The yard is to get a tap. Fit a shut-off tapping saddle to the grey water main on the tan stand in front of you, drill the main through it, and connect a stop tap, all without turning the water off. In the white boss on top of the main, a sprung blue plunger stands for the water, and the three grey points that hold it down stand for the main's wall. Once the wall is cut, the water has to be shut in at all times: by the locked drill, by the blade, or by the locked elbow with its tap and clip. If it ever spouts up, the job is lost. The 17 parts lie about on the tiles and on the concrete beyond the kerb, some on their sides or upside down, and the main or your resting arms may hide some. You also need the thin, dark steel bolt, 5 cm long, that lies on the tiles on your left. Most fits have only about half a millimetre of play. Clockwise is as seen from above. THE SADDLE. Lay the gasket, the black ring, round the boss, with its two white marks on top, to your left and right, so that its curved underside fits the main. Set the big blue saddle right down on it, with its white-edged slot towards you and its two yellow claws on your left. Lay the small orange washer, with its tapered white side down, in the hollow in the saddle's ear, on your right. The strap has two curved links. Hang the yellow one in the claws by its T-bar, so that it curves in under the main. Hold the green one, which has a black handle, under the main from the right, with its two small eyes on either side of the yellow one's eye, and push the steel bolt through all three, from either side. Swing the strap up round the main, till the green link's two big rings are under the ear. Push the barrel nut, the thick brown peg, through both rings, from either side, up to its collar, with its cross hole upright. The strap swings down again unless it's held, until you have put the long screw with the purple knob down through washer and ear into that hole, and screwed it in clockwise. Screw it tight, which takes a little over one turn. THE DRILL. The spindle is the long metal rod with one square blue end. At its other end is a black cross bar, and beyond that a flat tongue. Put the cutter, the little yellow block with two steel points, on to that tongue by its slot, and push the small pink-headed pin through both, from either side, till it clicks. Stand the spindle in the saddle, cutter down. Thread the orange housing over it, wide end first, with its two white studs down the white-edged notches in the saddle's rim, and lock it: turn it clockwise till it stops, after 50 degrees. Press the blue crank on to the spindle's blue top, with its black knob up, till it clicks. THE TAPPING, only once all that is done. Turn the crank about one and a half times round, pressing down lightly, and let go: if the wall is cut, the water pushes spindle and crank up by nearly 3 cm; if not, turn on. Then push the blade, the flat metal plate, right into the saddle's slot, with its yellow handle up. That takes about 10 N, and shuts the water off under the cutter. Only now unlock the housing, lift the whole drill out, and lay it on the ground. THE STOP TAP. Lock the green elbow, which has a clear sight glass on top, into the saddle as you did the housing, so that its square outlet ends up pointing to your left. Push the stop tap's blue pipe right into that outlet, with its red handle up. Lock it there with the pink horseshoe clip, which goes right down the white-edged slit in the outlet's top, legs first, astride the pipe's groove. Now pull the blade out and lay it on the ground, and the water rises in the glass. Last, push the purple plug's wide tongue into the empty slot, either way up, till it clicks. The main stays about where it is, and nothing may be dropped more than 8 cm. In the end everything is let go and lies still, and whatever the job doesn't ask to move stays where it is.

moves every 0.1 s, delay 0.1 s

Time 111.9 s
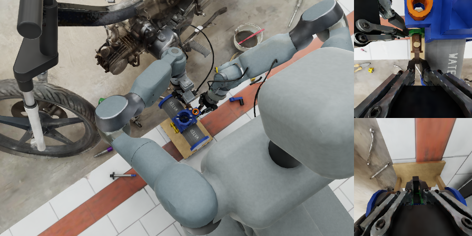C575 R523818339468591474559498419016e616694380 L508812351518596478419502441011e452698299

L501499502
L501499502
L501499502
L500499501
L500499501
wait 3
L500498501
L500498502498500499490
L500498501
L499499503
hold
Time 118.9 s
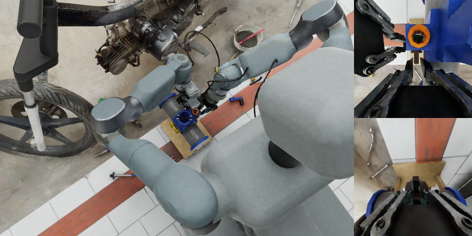C575 R523818340468591474559498419016e616694380 L512810344518596478420501441018e449696297

L498478511
L497474515
L496471517502498501500
L484478510503493503540
L474487501504489504540e480481487
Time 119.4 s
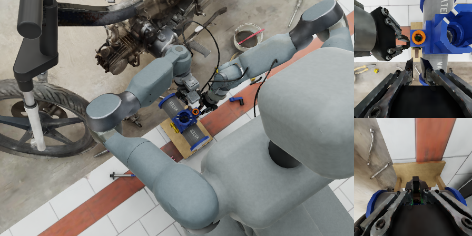C575 R523818340468591474559498419016e616694380 L511799347518596478421501439023e447691297

L467493494503487505540e477481481
L467494493503487506524
L465497490505486506513
L462499488506485507505
L462501486505485507500
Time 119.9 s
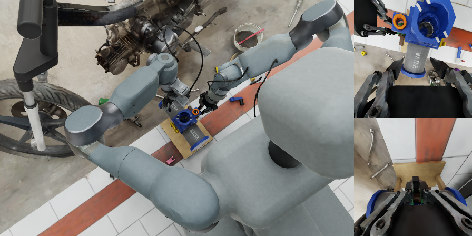C575 R523818340468591474559498419016e616694380 L494797342512598487438498422071e436685286

L465502488505486507500
L464504487505486507500
L465507486505486507500
L461511483506484508500
L459514481506483508500
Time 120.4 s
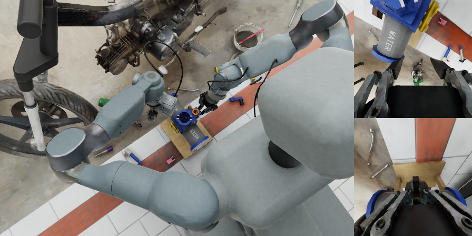C575 R523818340468591474559498419016e616694380 L475799334501600498461498408071e429683270

L454520477506482509500
L451525477506481510500e497512464
L451530474504481511500e501518469
L452532476504480511500
L452535479503481512500
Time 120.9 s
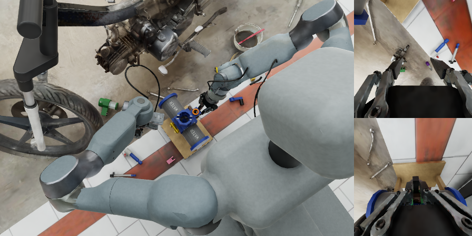C575 R523818340468591474559498419016e616694380 L452812321483598504494503400071e427688254

L450538479501481512500
L455538482500483512500e513530496
L458537485499484512500e516534499
L465535487498485510500
L465533490498486510500
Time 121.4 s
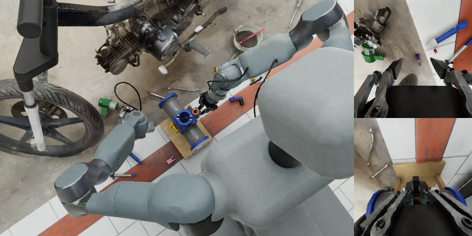C575 R523818340468591474559498419016e616694380 L431830309464593495523504403071e433701250

L465532491498486511500e536552490
L468535486497485510500e540552494
L482522489498490505500
L491507495500495502500
L494499503
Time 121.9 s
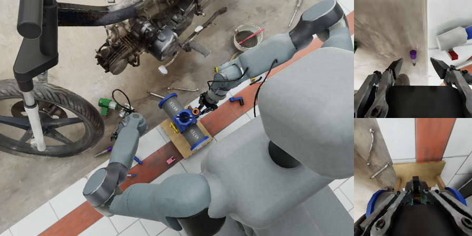C575 R523818340468591474559498419016e616694380 L419844304454587483540504408071e446719248

L496498504
L496498503
L496498504
L496498504
L496498504
L496498504
L496498504
L497499503
L498499503
L499500502
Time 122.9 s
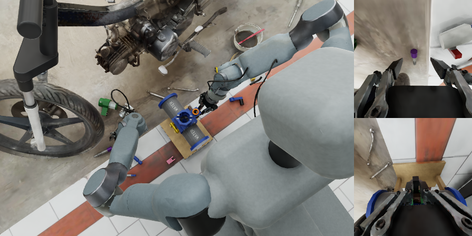C575 R523818340468591474559498419016e616694380 L418844304453587483541505409071e446720248

L499500502
L500499502
L500499502
L500500502
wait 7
L496507500499502501466
L492513499499503502466
L492515496499503502475
L493513494498502502492e513513497
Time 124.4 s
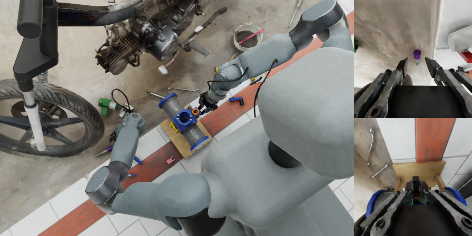C575 R523818340468591474559498419016e616694380 L416846305451586485538506408042e447721250

L497509495e513513495
L500509495
L497508495500500500500
L497507496
L499507496
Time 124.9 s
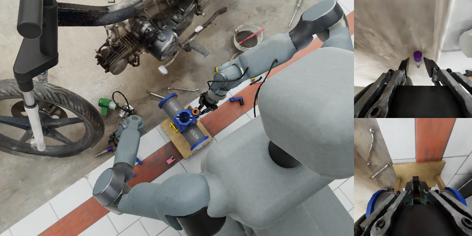C575 R523818340468591474559498419016e616694380 L413850304449585485536506407038e452725249

L499506497e510509496
L499504497e511509494
L501505495
L500504496
L500502497499500500462
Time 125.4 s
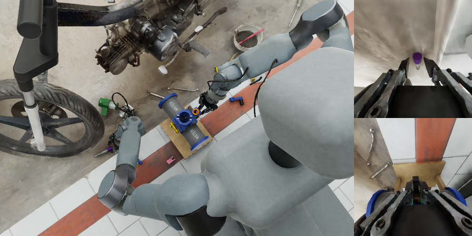C575 R523818340468591474559498419016e616694380 L413852304449585485536506407038e455728248

L501502498499500500462
L501501499500500500474
L501501499500500500478
L502501498500500500478
L502501498500500500478
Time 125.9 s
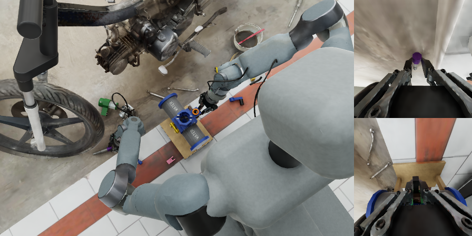C575 R523818340468591474559498419016e616694380 L412853304449584485536506407022e455728248

L502501498
L501501498
L501501498
L501501498
L501501498
L501501498
L501501498
L501501498
L501501498
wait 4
L502489499
L504478500
L507469504
L512466508500499500490e495496486
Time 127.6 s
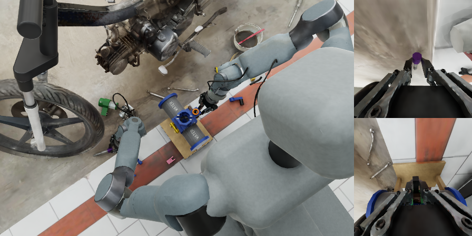C575 R523818340468591474559498419016e616694380 L414848302449585484537504407022e453726245

L523468506500497499490e501501487
L532473502501493497490
L534469509504499496490
L531464520507506495490
L532461524508508495490e500497477
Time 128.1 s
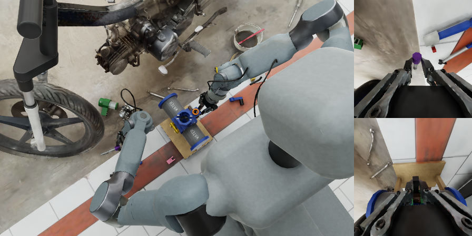C575 R523818340468591474559498419016e616694380 L428833303453587483540503408022e451724239

L535461524509507494490e505501478
L539460525510506491490
L537457526510508490490
L538455528511508490490
L539455528511508489490e502498487
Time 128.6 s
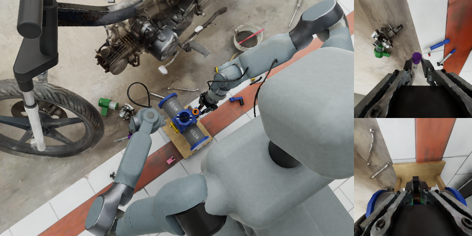C575 R523818340468591474559498419016e616694380 L447814314466594502529512405022e449721229

L540455528511507487490e504500487
L541455527511506485490
L539455527512506484490
L539455527512506483490
L539456527512505481490
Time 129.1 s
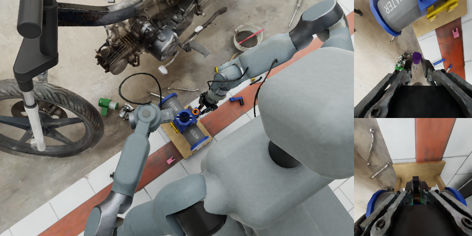C575 R523818340468591474559498419016e616694380 L470794326495597522521522405022e449719224

L540457527512504479490
L539460525511503477490e499497494
L540462524511502475490e501499495
L537467520509500473490
L538472518507497471490
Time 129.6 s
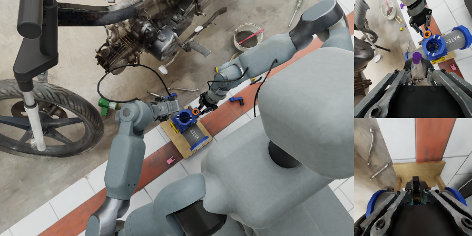C575 R523818340468591474559498419016e616694380 L495773338539584538526530408022e451720221

L535482513504494472490
L532488507500493473490
L525498499495490478490
L519505496492488484490
L517509490489488488490
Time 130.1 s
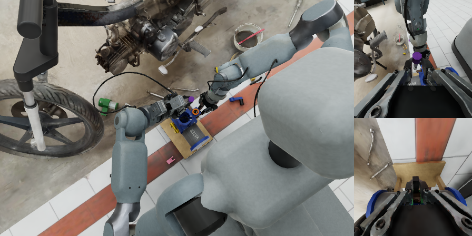C575 R523818340468591474559498419016e616694380 L513766341567558546548514413022e462727216

L515510489488488490490
L508504494494493494490
L502500499
L497498503
L498498503
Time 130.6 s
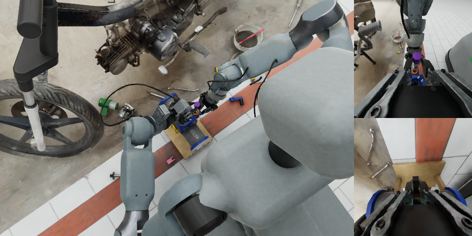C575 R523818340468591474559498419016e616694380 L518770337568555548559497419022e469729211

L498498503
L498498503
L498498503
L498498503
L499499502
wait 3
L499505501499499501490
L499510501497499501490
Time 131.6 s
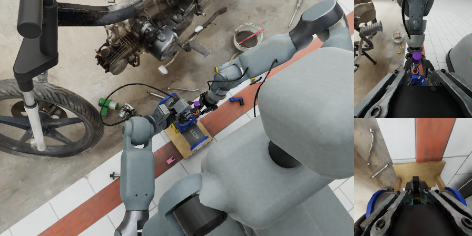C575 R523818340468591474559498419016e616694380 L518770338568556548560497420022e469729211

L501513500
L501515499
L501516499
L501517498
L500517499
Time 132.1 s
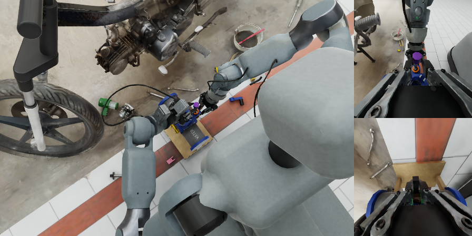C575 R523818340468591474559498419016e616694380 L518775338567557548560496420022e470730212

L500517499
L499520498
L499520497
L500516497
L498518496497499501490
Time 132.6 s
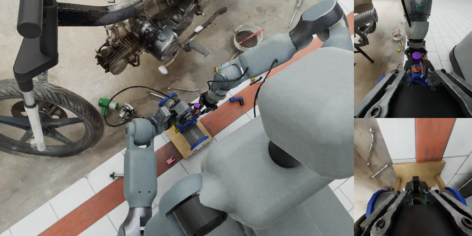C575 R523818340468591474559498419016e616694380 L519779339568555548560497420022e471731212

L497520495497499501490
L496519494497499501490
L494521494496499502490
L494523493496499502490
L493523493496499502490
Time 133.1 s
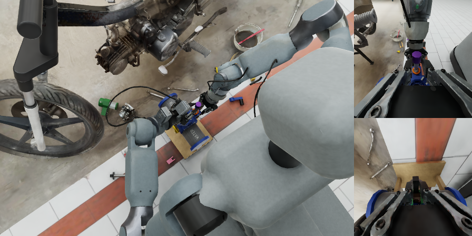C575 R523818340468591474559498419016e616694380 L520780340569554549559498419022e472732213

L492525492495498502490
L492526492495498502490
L492526492495498503490
L491526491495498503490
L490525490494499503490
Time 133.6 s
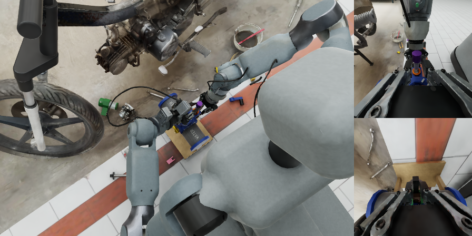C575 R523818340468591474559498419016e616694380 L521781340569552550559498419022e473732213

L489524490494499503490
L489523490494498503490
L489523490495498503490
L489523491495498503490
L489523490494498503490
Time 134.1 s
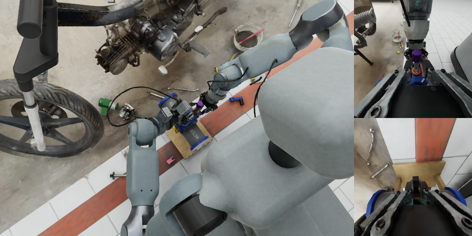C575 R523818340468591474559498419016e616694380 L521781340569552550559498419022e473732213

L489523490494499503490
L489523490494499503490
L489523491494498503490
L489523491495498503490
L489523490495498503490
L489523490495498503490
L500500500500500500490
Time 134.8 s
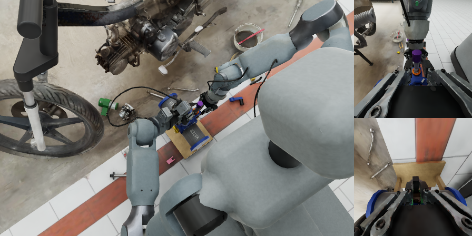C575 R523818340468591474559498419016e616694380 L521781340569552550559498419022e473732213

hold
L499498499
L499498499
L497495498
L496492497499500501490
L495490496498500501490
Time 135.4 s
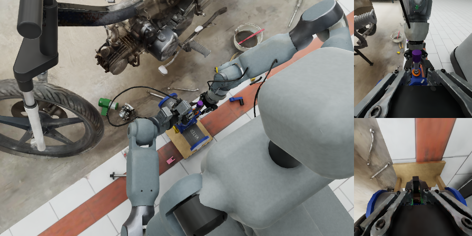C575 R523818340468591474559498419016e616694380 L521780340569553549559497420022e473732213

L494490496498500502490
L493491497
L495490497499500501490
L496490497498499501490
L495489497
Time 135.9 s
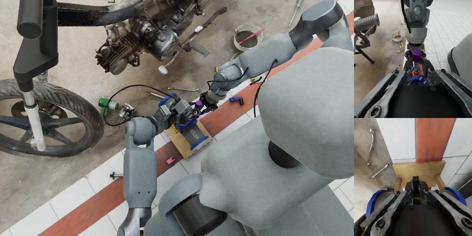C575 R523818340468591474559498419016e616694380 L519775339568555548560496420022e470730212

L496489497499500501490
L496490496
L498493498
L498498499
hold
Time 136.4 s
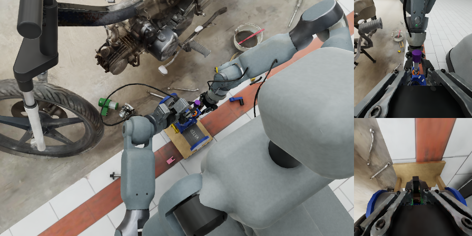C575 R523818340468591474559498419016e616694380 L518771338567556548561495421022e469729211

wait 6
L498501498503500497490
L497502497507500493490
L495506495507499491490
L495507496507499491490
L496506496508499491490
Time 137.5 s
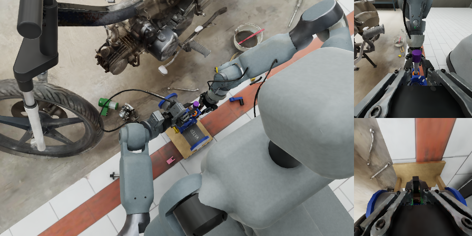C575 R523818340468591474559498419016e616694380 L517770337572545553559498420022e471729208

L496506496508499491490
L498506497504499494490
L499505499
hold
hold
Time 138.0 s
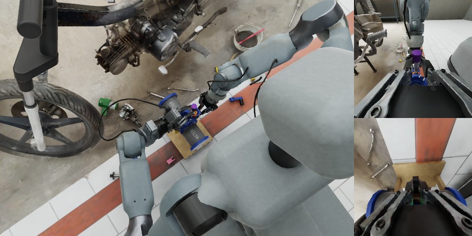C575 R523818340468591474559498419016e616694380 L516772335576533556560500420022e475730206

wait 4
L500502500
L499505500
L500507500
L501507501
L504505502
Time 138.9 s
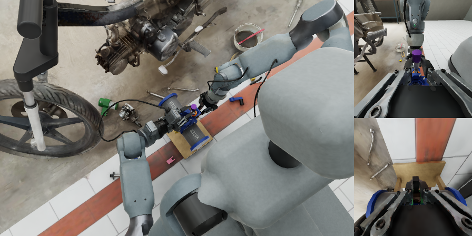C575 R523818340468591474559498419016e616694380 L515774335576532557560499420022e476730206

L504503503
L505502504
L505502505
L505501505
L505501504
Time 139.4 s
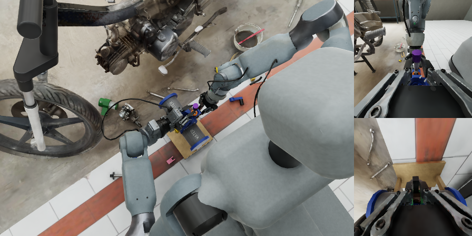C575 R523818340468591474559498419016e616694380 L517775337576532557560499420022e477731207

L503501503
hold
L498500500
L497500498
L497501498
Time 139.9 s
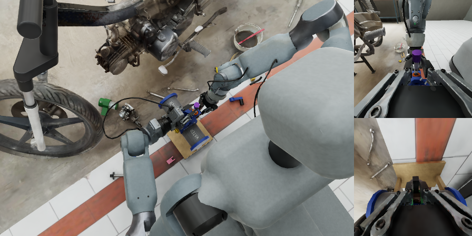C575 R523818340468591474559498419016e616694380 L518775338576532557560499420022e477732208

L498501499
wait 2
L499502499
L498503498
L499504498
L499505498
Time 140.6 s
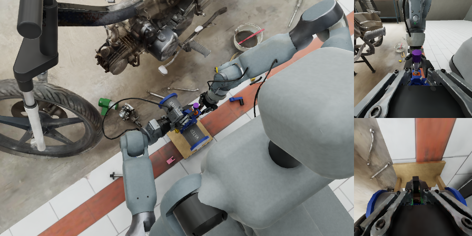C575 R523818340468591474559498419016e616694380 L518775337576532557560499420022e477732208

L500503500
L502501501
L504500502
L504499502
L504498502
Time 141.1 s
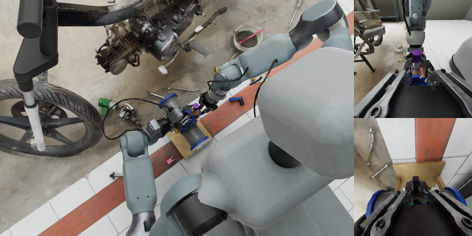C575 R523818340468591474559498419016e616694380 L518776337576532557560499420022e477732208

L503497502
L502498502
L502499501
L499499500
L497499498
L497500498
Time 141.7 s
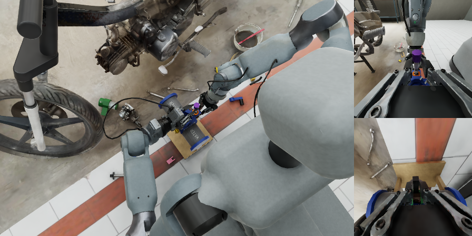C575 R523818340468591474559498419016e616694380 L518776338576532557560499420022e477732208

L497501499
hold
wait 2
L500503500499501501490
L500506500
L501507500
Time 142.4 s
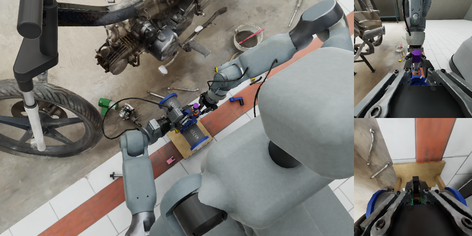C575 R523818340468591474559498419016e616694380 L518776337576533556560499420022e477732208

L502508500
L502507501
L502507501
L500508500
L498506500
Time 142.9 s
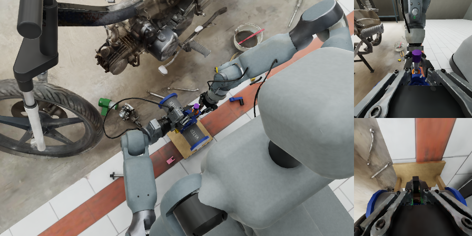C575 R523818340468591474559498419016e616694380 L518779337576533556559499419022e477732209

L498504500
L499504499
L500504499
L501504499
L501505500
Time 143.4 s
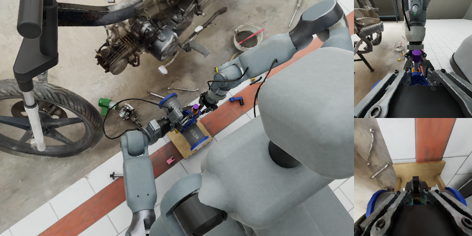C575 R523818340468591474559498419016e616694380 L518780337576533556559499419022e477732210

L501505500
L501504500
L500505500
L500505500
L500504499
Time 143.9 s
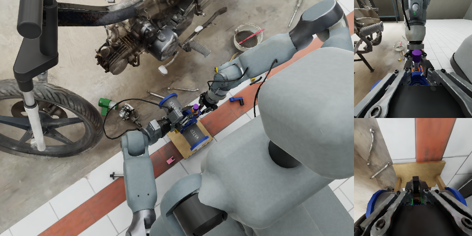C575 R523818340468591474559498419016e616694380 L518780338576533556559500419022e477733210

L500504499
L500504499
L500504499
L500504499
L500504499
L500504499
L500504499
L500504499
L500504499
L500504499
L500504499
L500501499
L500497499
L502498499
L503498499
L503499500
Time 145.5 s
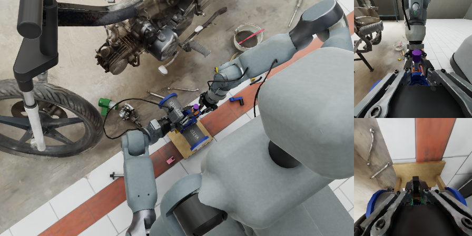C575 R523818340468591474559498419016e616694380 L518780338576533556560499420022e477733210

L504499500
L503499500
L503499500
L501499499
L499499499
L499499499
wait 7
L499501500
L499503501
L499505501
L500507500
L500507500
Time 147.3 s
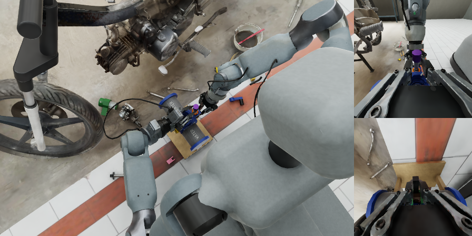C575 R523818340468591474559498419016e616694380 L518780337576533556559500419022e477733210

L500506500
L500506499
L500507499
L500506499
L500506499
L501506500
L501506499
L500506499
L500506499
L500506499
L500506499
L501506499
L501506499
L501504499
L501501499
L502502498
L503503497
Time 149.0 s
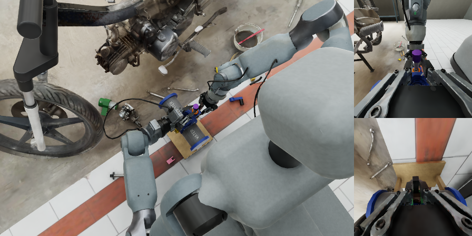C575 R523818340468591474559498419016e616694380 L518780338576533556559499420022e477733210

L502505498
L502506499
L501506499
L501506499
L501506499
